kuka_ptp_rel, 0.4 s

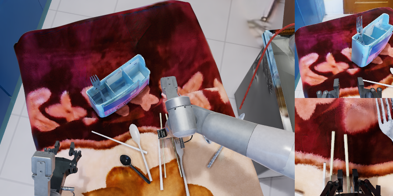R joints 52 16 -84 -64 127 34 -60, 441 -59 20, 10 1 -99, 2 -100 -1, 16. L joints -2 68 52 -114 -57 -8 27, 418 232 174, 87 -24 -43, -26 -96 0, 31. Camera 177 63 1097, 34 -6 -94, -18 -98 0

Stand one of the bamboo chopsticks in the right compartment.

R: PTP_REL {A1 -0.18, A2 -0.55, A3 -0.15, A4 0.86, A5 -0.48, A6 -0.08, A7 0.23}
R: GRIP(8.0)
L: GRIP(31.7)
